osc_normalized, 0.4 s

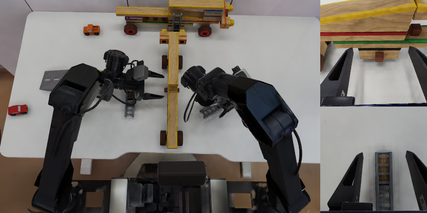R 339 -211 86, 34 -59 -73, -87 -49 0, 57. L 374 29 59, 0 -95 -31, -100 0 0, 73. Camera -1 33 954, 32 0 -95, 0 -100 0

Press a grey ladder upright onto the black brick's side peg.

[0.001, -0.010, -0.198, 0.001, -0.003, -0.001, -0.15, 0.010, -0.045, -0.135, -0.001, 0.005, -0.018, -0.51]
